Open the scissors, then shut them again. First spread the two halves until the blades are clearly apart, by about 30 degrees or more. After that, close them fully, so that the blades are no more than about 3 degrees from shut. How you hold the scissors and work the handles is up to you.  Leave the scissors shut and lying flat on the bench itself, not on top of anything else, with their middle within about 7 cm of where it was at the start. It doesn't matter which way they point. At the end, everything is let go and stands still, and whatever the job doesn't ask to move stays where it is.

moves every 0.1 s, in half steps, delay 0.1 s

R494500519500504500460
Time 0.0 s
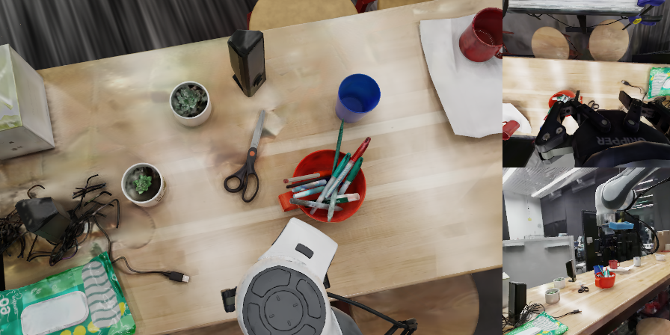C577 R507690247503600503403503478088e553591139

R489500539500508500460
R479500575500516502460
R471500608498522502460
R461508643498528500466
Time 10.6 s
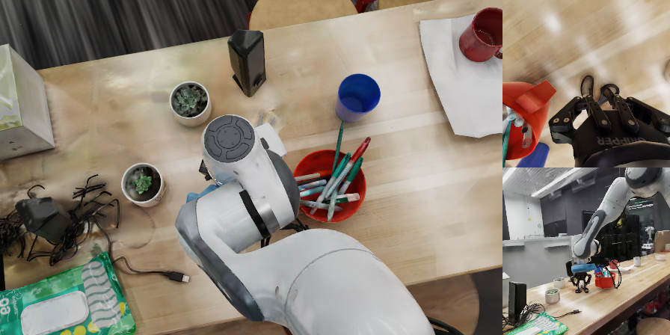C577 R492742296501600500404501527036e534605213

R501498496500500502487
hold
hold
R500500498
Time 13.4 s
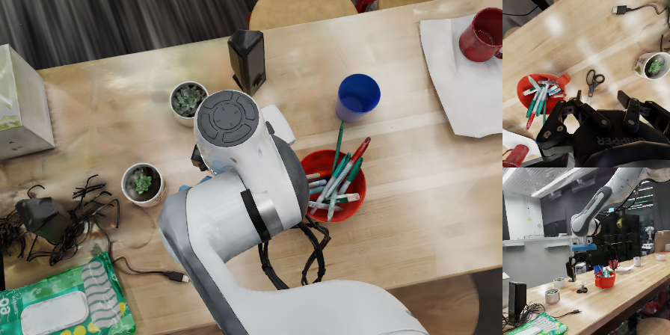C577 R492713294500600500404500528088e538595197

R496504507
R496502507
R496502509
R494504507
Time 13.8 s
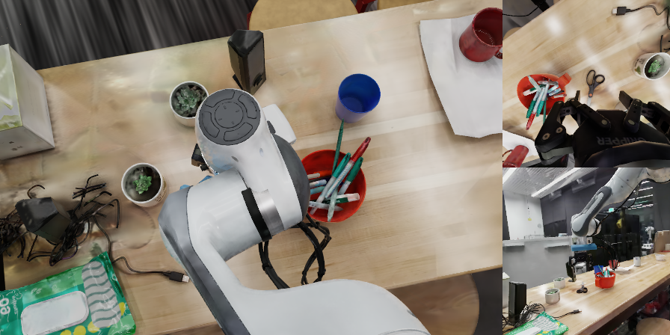C577 R493713294500600500404500528088e538595197

R494506507
R497506503
hold
hold
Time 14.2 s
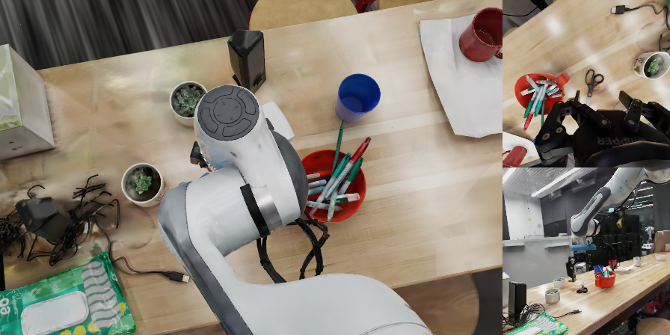C577 R492714295500600499404500527088e537596198

hold
hold
hold
hold
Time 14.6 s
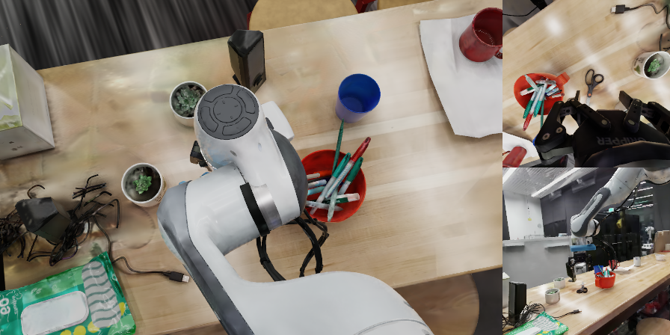C577 R492714295500600499404500527088e537596198

hold
hold
hold
hold
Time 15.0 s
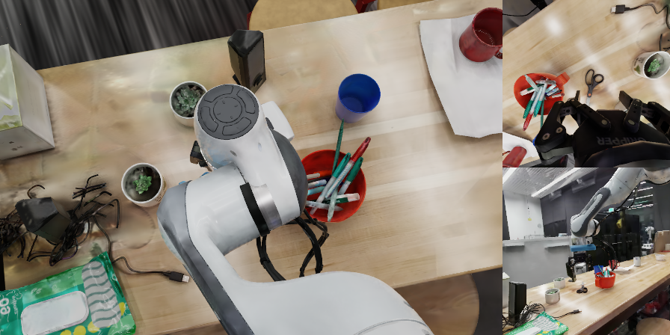C577 R492714295500600499404500527088e537596198

hold
hold
hold
hold
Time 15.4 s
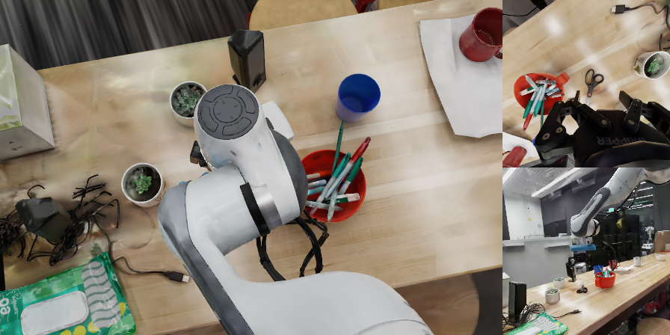C577 R492714295500600499404500527088e537596198

done
